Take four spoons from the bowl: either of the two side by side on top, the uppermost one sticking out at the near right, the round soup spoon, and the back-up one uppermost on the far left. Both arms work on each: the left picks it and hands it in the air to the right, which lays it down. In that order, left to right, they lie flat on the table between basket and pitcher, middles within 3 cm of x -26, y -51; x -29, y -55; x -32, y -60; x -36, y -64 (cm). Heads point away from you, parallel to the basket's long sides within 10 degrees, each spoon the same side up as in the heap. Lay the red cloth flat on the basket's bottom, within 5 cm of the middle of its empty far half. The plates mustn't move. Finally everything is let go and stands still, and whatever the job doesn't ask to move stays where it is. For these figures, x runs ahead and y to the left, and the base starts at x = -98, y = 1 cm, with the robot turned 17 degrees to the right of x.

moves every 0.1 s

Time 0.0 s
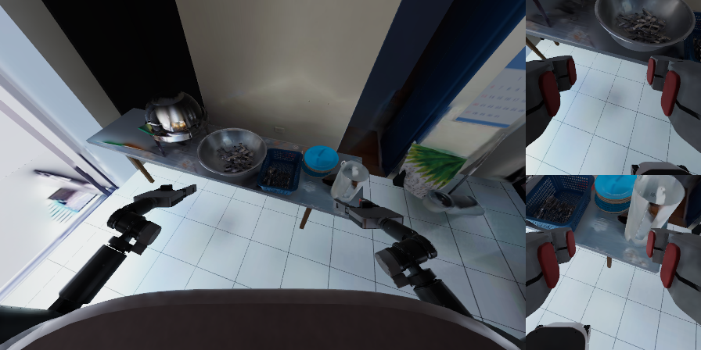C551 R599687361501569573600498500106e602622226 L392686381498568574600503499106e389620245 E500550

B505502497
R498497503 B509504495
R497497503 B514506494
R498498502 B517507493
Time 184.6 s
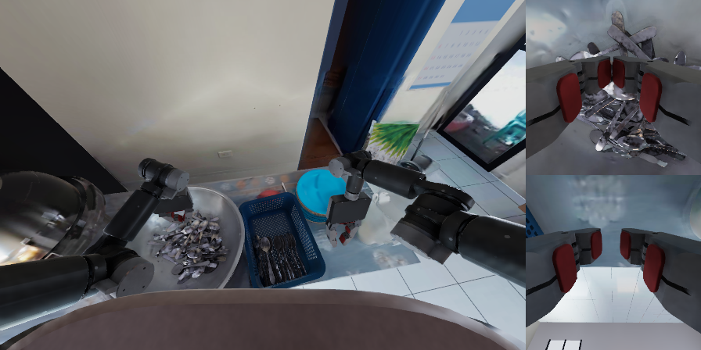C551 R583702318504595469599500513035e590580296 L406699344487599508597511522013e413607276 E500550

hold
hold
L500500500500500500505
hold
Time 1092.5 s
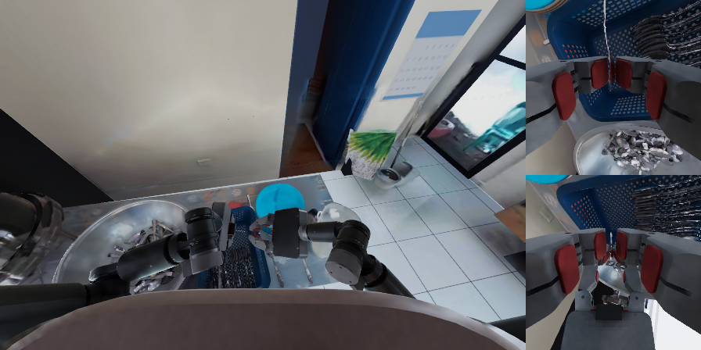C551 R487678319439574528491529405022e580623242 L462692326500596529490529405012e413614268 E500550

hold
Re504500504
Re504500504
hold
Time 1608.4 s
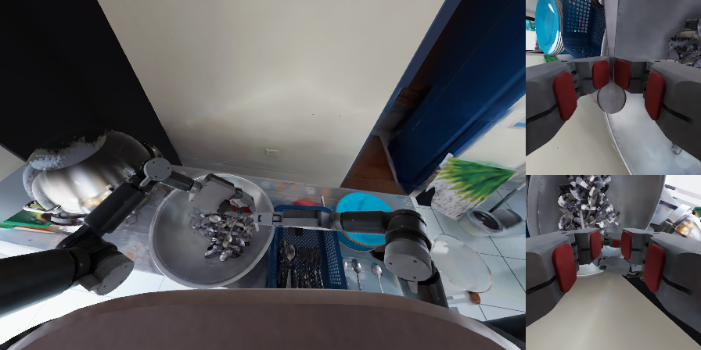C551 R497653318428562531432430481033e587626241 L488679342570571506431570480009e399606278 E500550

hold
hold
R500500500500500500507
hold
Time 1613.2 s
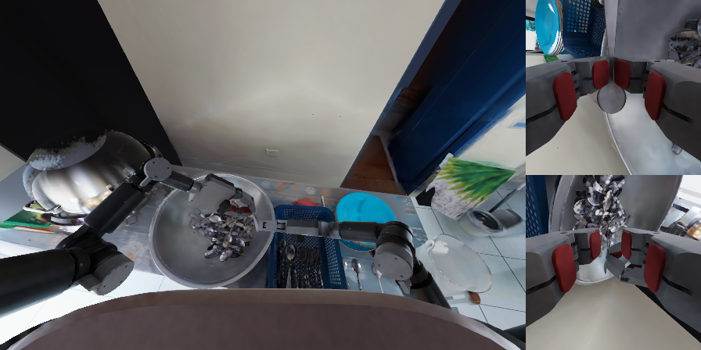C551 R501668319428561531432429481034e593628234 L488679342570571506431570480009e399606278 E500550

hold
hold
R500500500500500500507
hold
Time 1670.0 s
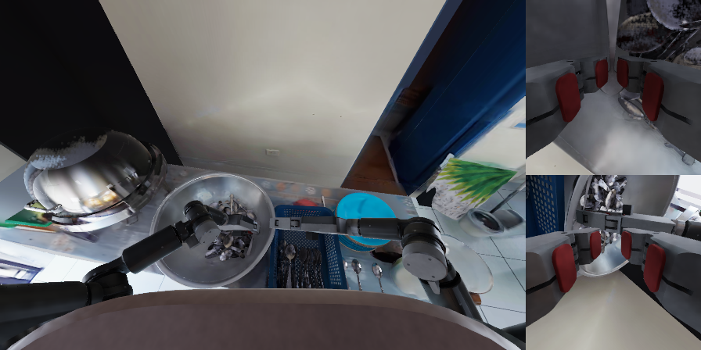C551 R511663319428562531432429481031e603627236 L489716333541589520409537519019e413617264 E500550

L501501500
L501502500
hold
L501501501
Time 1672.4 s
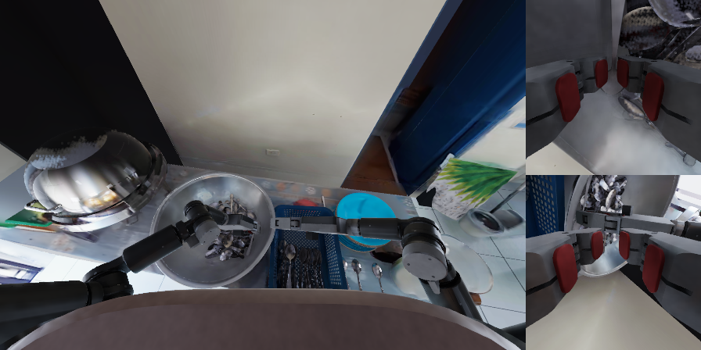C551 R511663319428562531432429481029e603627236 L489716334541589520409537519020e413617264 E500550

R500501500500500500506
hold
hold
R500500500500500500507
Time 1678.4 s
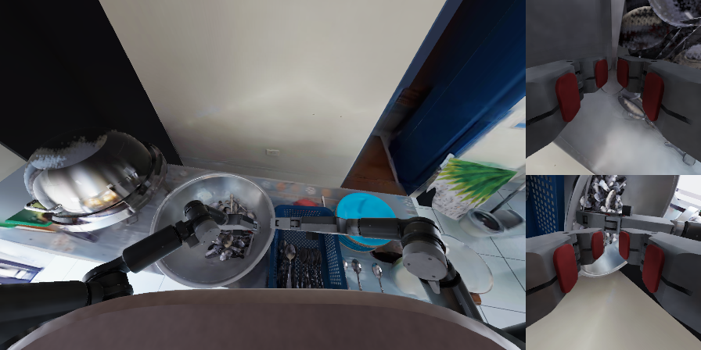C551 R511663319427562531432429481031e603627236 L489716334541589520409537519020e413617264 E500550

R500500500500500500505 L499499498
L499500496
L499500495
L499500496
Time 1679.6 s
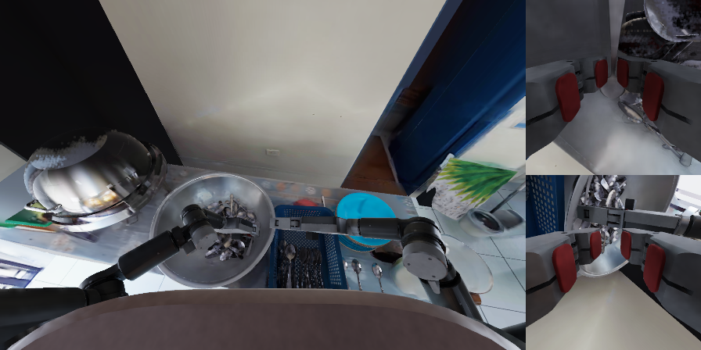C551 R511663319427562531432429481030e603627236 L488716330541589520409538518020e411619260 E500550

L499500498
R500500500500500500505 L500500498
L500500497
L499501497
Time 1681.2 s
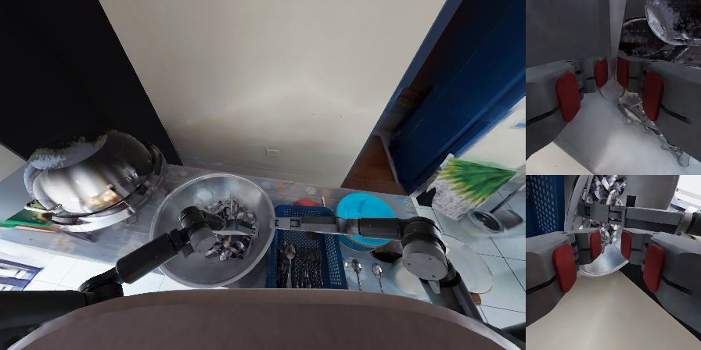C551 R511662319427562531432429481034e603627236 L488716328541589520409538518020e410620259 E500550

hold
hold
hold
hold
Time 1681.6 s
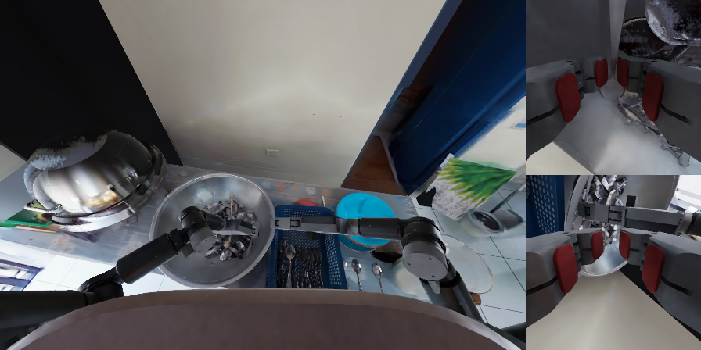C551 R511662319427562531432429481029e603627236 L488716328541589520409538518020e410620259 E500550

hold
R500500500500500500505 L501501499
L501502499
L501502500
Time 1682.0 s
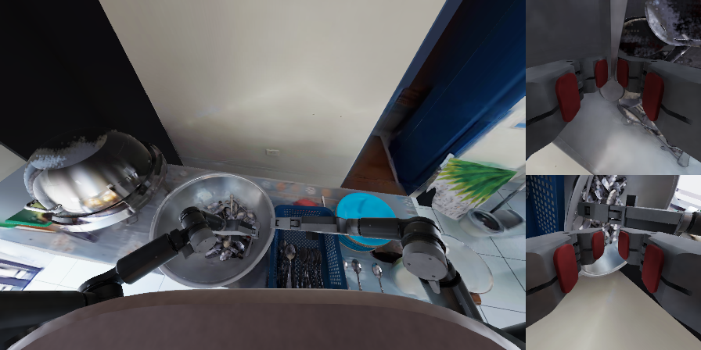C551 R511662319427562531432429481030e603627236 L488716328541589520409537518020e410620259 E500550

R500500500500500500506 L501502500
hold
L501501500
R500500500500501500505 L500500500
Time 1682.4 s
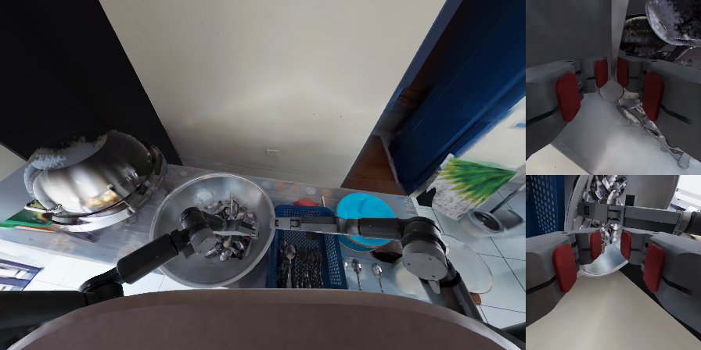C551 R511662319428562531432430481034e603627236 L488717328540589520409537518020e411620259 E500550

hold
hold
hold
hold
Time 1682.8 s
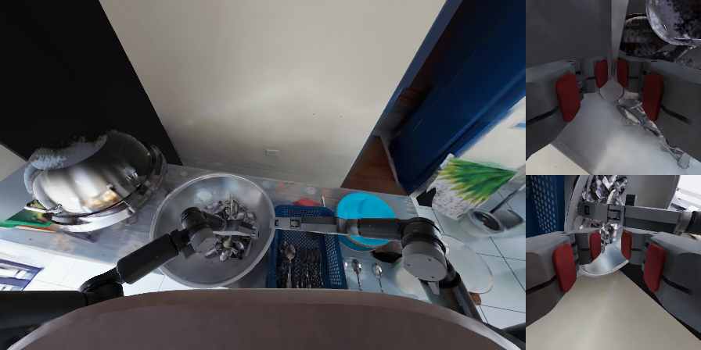C551 R511663319428562531432430481033e603627236 L488717328541589520409537518020e411620259 E500550

hold
hold
R500500500500500500506
hold
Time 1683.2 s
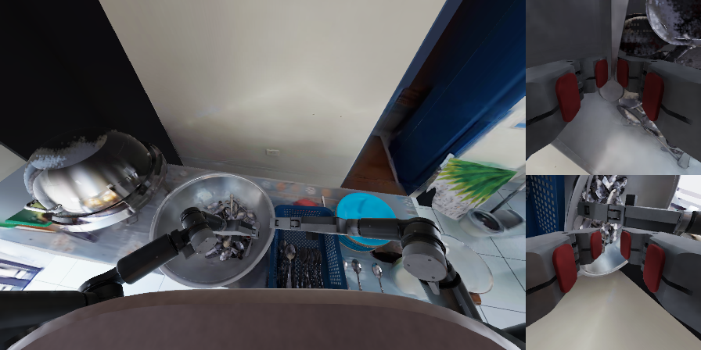C551 R511663319428562531432430481033e603627236 L488717328541589520409537518020e411620259 E500550

hold
R500501500500500500506
hold
hold
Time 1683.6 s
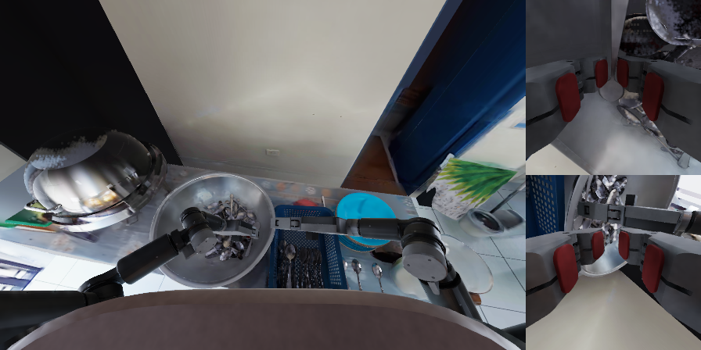C551 R511662319428562531432430481027e603627236 L488717328541589520409537518020e411620259 E500550

hold
hold
hold
hold
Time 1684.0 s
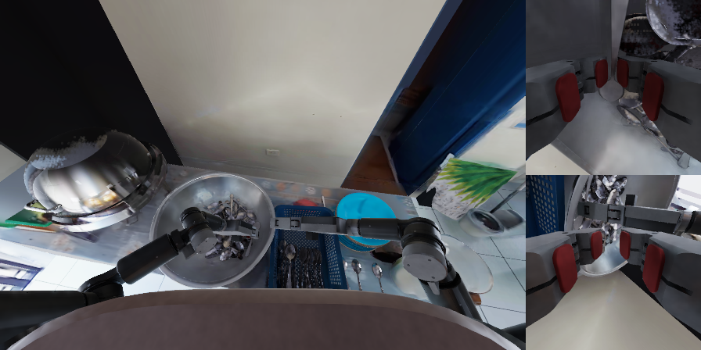C551 R511662319428562531432430481031e603627236 L488717328541589520409537518020e411620259 E500550

R500500500500500500505
hold
hold
R500500500500500500505
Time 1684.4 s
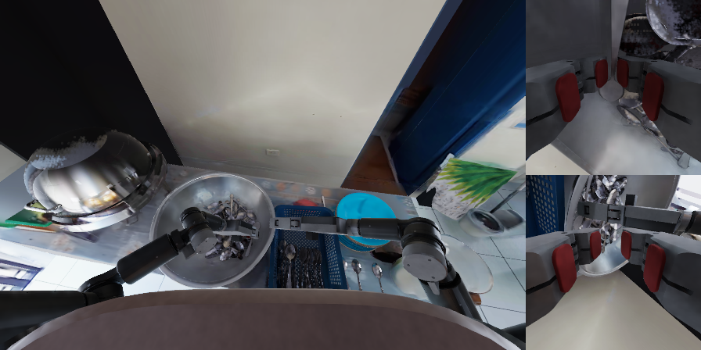C551 R511662319428562531432430481033e603627236 L488717328541589520409537518020e411620259 E500550

hold
hold
R500500500500500500507
hold
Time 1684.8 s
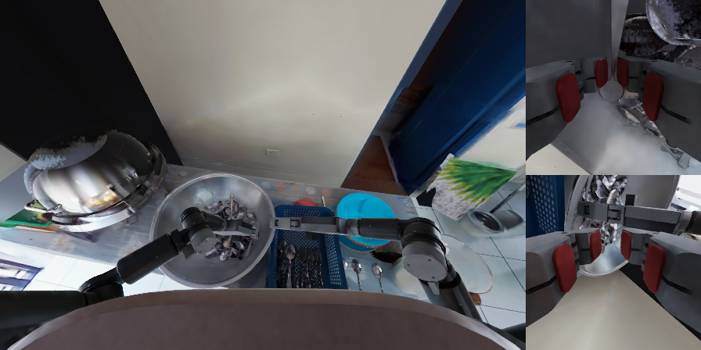C551 R511662319428562531432430481034e603627236 L488717328541589520409537518020e411620259 E500550

hold
R500500500500500500506
hold
hold
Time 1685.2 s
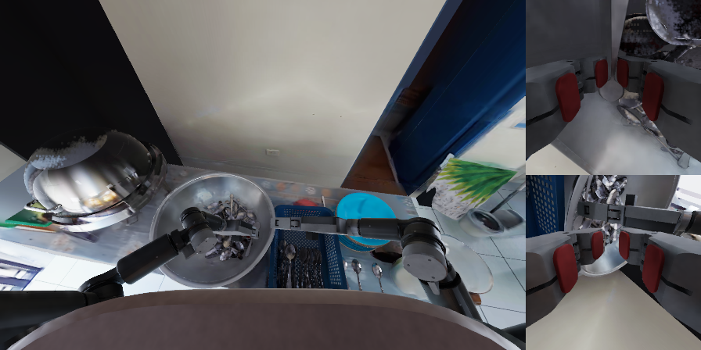C551 R511662319428562531432430481028e603627236 L488717328541589520409537518020e411620259 E500550

hold
R500500500500500500505
hold
hold
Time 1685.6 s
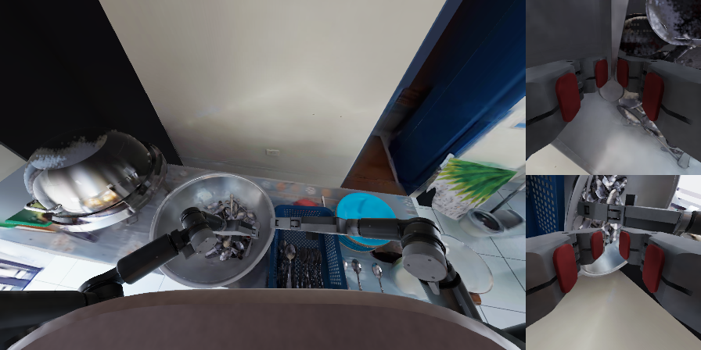C551 R511662319428562531432430481032e603627236 L488717328541589520409537518020e411620259 E500550

hold
hold
hold
R500500500500500500506
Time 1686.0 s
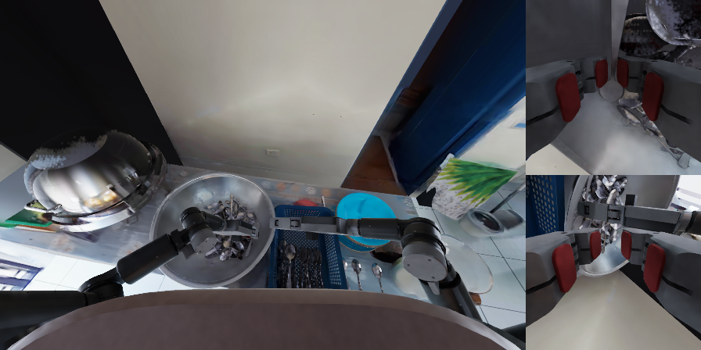C551 R511662319428562531432430481035e603627236 L488717328541589520409537518020e411620259 E500550

hold
hold
hold
hold
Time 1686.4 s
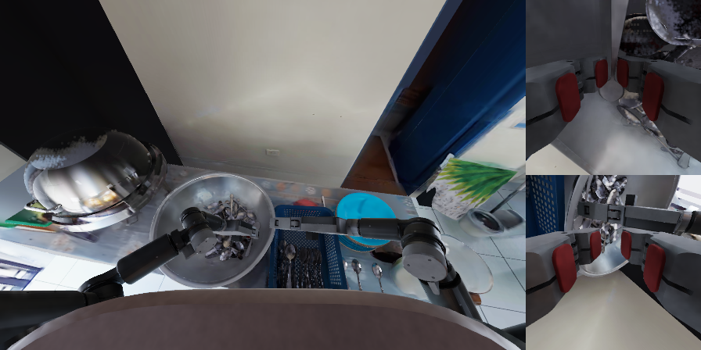C551 R511662319428562531432430481034e603627236 L488717328541589520409537518020e411620259 E500550

hold
hold
hold
hold
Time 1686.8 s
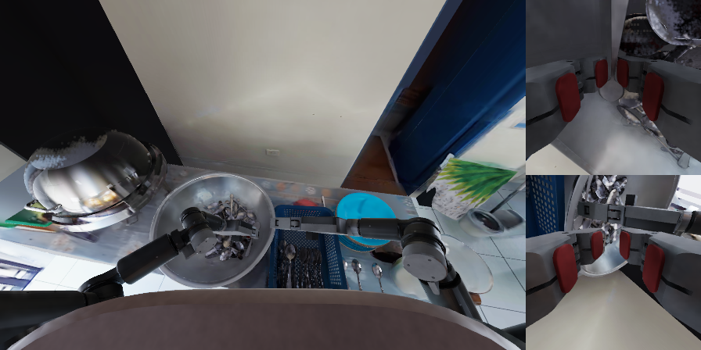C551 R511662319428562531432430481030e603627236 L488717328541589520409537518020e411620259 E500550

L499499500
R500500500500500500505 L499499499496502501500
L500499499493504502500
L501498501493504502500
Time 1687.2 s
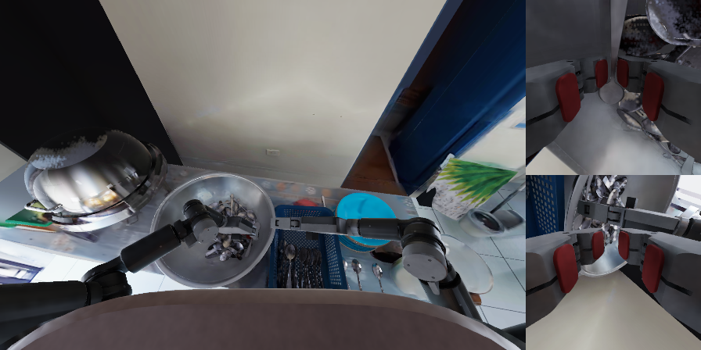C551 R511663319428562531432430481031e603627236 L488717327540591512409537519020e413616265 E500550

R501500500500500500506 L500498500493504501500
L500498500492504501500
L500498500492504502500
R500500500500500500507 L500500500500500500500
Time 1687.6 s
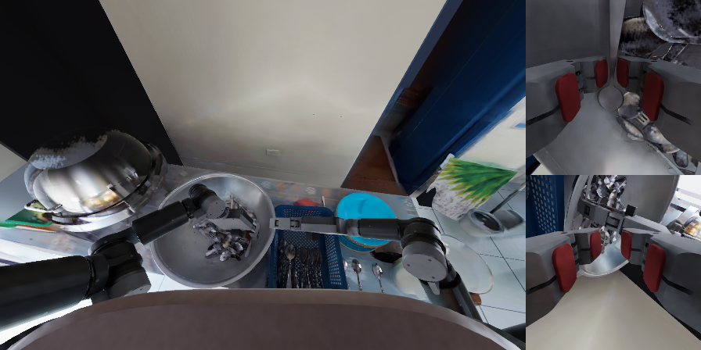C551 R511662319428562531432429481034e603627236 L487717326538593500409537520020e418606276 E500550

L500500500500500500500
L497504494497502501500
R500501500500500500505 L501500496497502501500
Le501497502
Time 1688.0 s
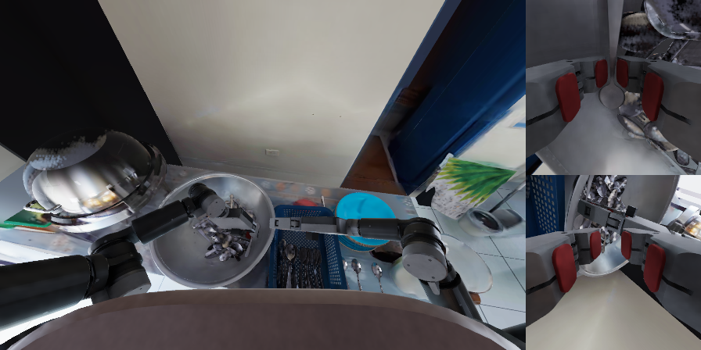C551 R511662319428562531432429481032e603627236 L487716326538593500409537521020e418605277 E500550

hold
hold
hold
hold
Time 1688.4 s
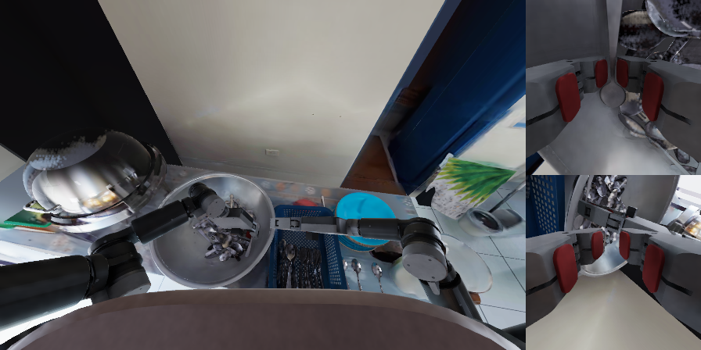C551 R511662319428562531432429481029e603627236 L487716327538593500409537521020e418605277 E500550

hold
hold
hold
hold
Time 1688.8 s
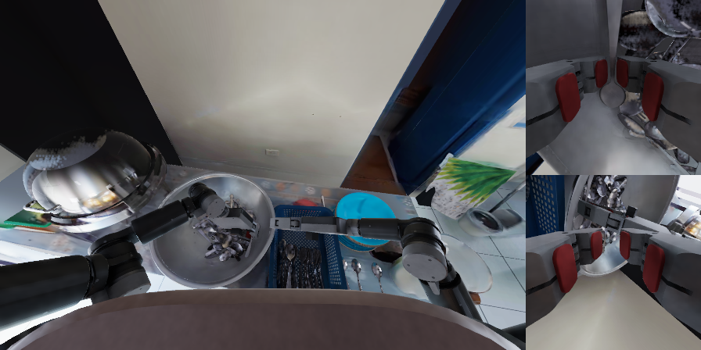C551 R511662319428562531432429481031e603627236 L487716326538593500409537521020e418605277 E500550

hold
hold
hold
R500500500500500500507
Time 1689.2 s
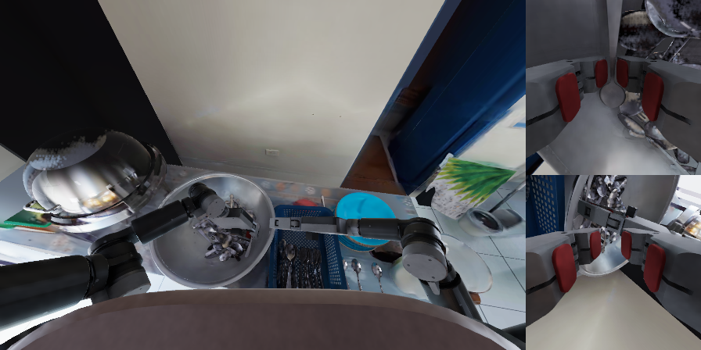C551 R511662319428562531432429481035e603627236 L487716326538593500409537521020e418605277 E500550

hold
hold
R500500500500500500506
hold
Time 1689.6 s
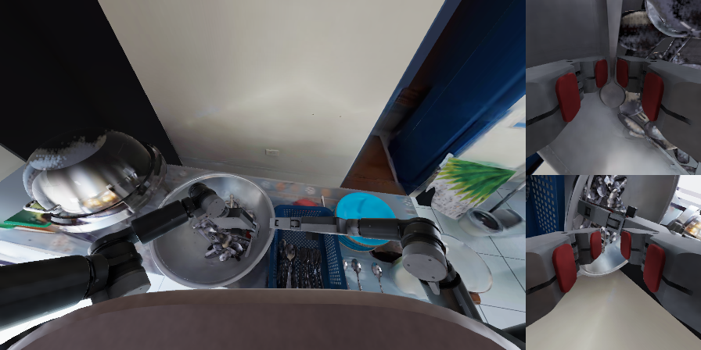C551 R511662319428562531432429481030e603627236 L487716326538593500409537521020e418605277 E500550

hold
R500500500500500500505
hold
hold
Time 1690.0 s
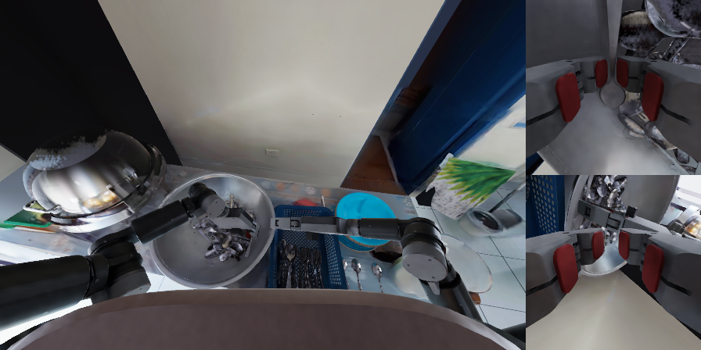C551 R511662319428562531432429481027e603627236 L487716326538593500409537521020e418605277 E500550

hold
hold
hold
hold
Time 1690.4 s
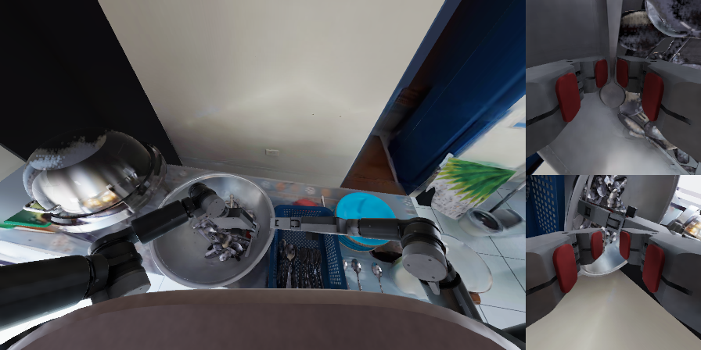C551 R511662319428562531432429481032e603627236 L487716326538593500409537521020e417605277 E500550

R500500500500500500505
hold
hold
R500500500500500500507
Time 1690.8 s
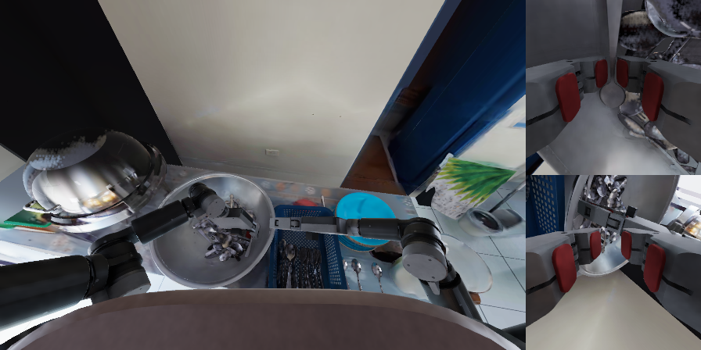C551 R511662319428562531432429481035e603627236 L487716326538593500409537521020e417605277 E500550

hold
hold
R500500500500500500507
hold
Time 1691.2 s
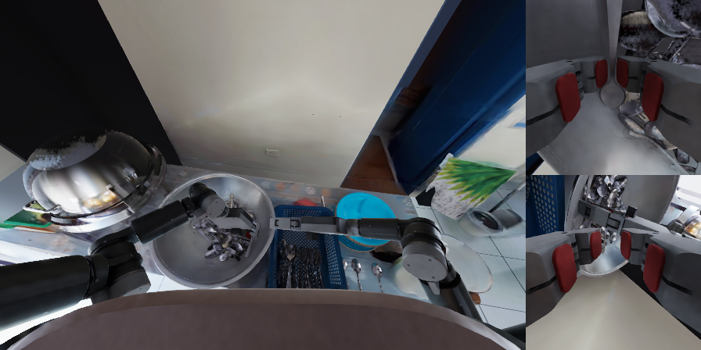C551 R511662319428562531432429481030e603627236 L487716326538593500409537521020e417605277 E500550

hold
R500500500500500500506
hold
hold
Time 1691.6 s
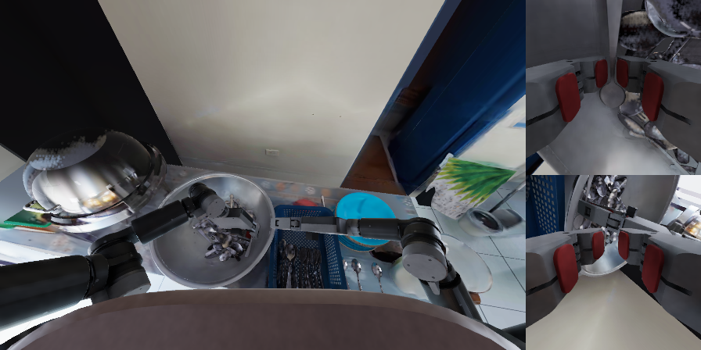C551 R511662319428562531432429481030e603627236 L487716326538593500409537521020e418605277 E500550

R500501500500500500505
hold
hold
hold
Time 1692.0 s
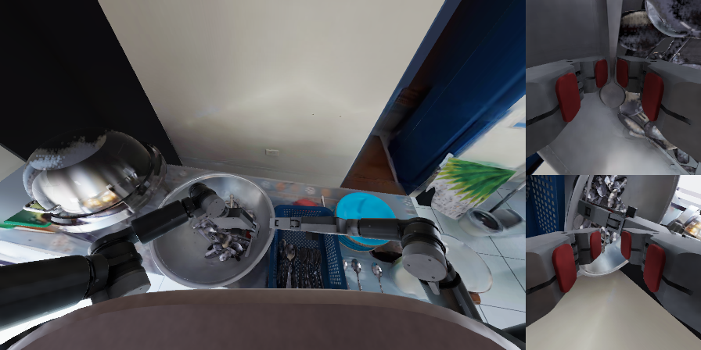C551 R511663319428562531432429481035e603627236 L487716326538593500409537521020e418605277 E500550

L500501500
L501501500
L501501500500500500494
L501502500500500500494
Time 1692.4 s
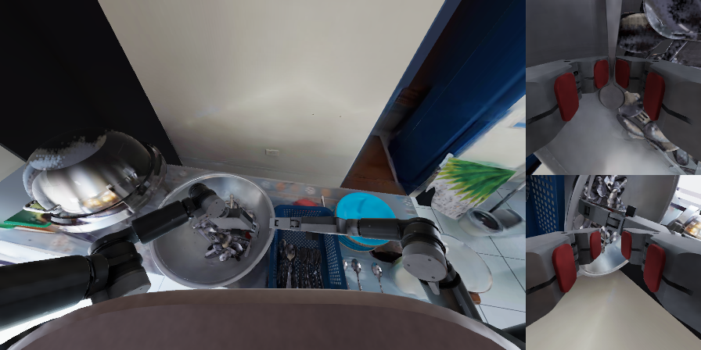C551 R511662319428562531432429481032e603627236 L487717326537593500409536520014e417605277 E500550

Le495498505
Le494497505
L498502501
hold
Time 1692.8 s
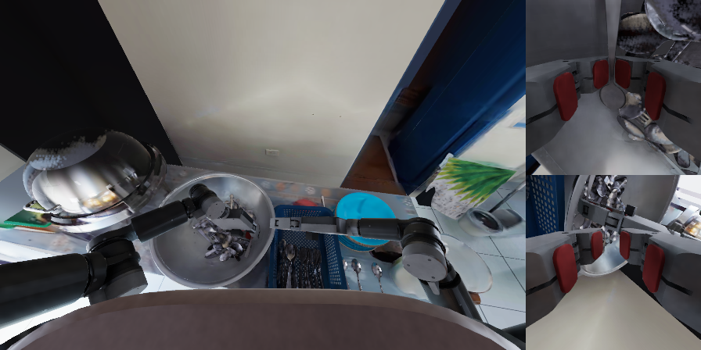C551 R511662319428562531432429481030e603627236 L487717326537593500409537520013e416605278 E500550

L501501500500500500496
hold
L500501500500500500507
L500501500500500500507
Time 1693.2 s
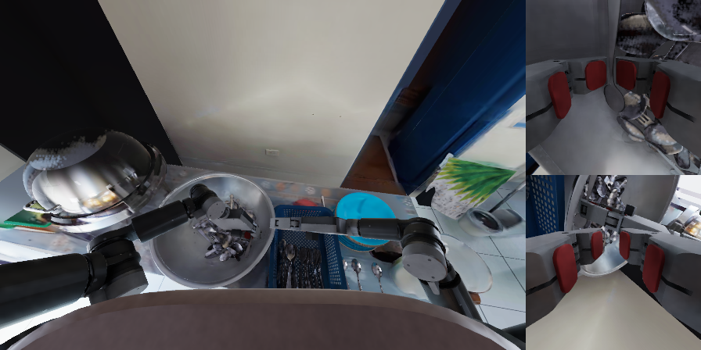C551 R511662319428562531432429481032e603627236 L487718326537593499409537520005e417605278 E500550

R501500500500500500505 L500500500500500499505
L500500500500500500507
hold
R500500500500500500506 L501500501500500499507
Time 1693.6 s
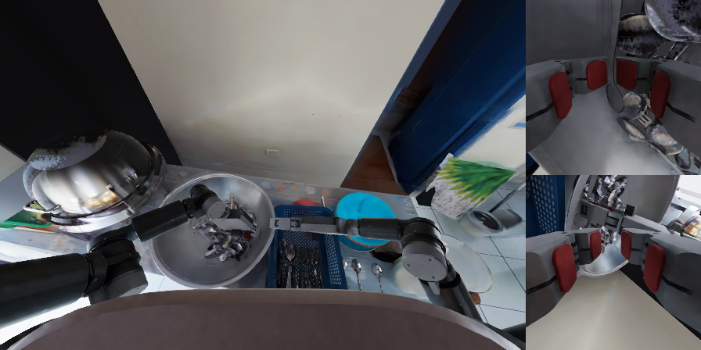C551 R511663319428562531432429481034e603627236 L487718326538593499409537521006e417604278 E500550

hold
L499500500500500500507
L500500500500500500505
L500500500500500500507
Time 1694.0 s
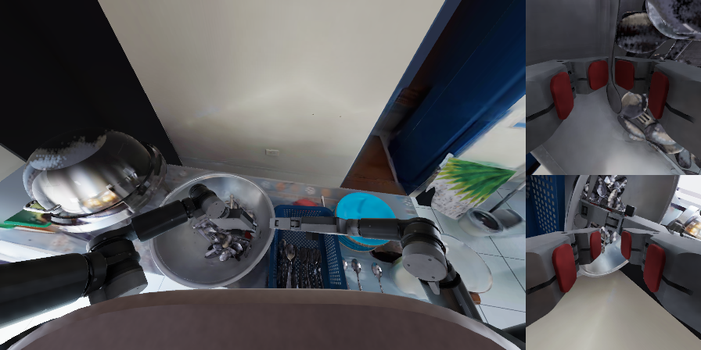C551 R511663319428562531432429481031e603627236 L487718326538593500409537520006e416604278 E500550

hold
L500500500500500500507
R500500500500500500505 L500500500500500500505
L500500500500500500506
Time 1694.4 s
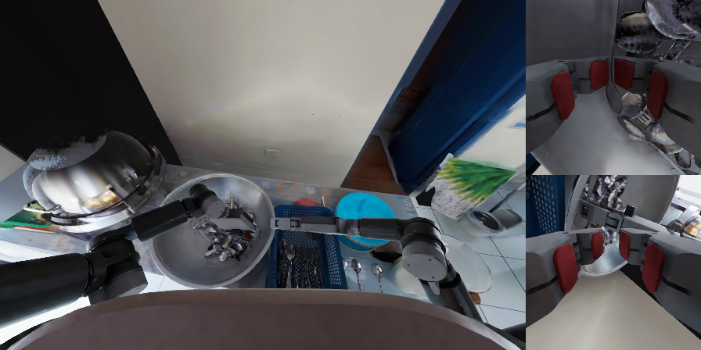C551 R511663319428562531432429481031e603627236 L487718326538593500409537520006e416604278 E500550

L500500500500500500505
hold
L500500500500500500506
L500500500500500500505
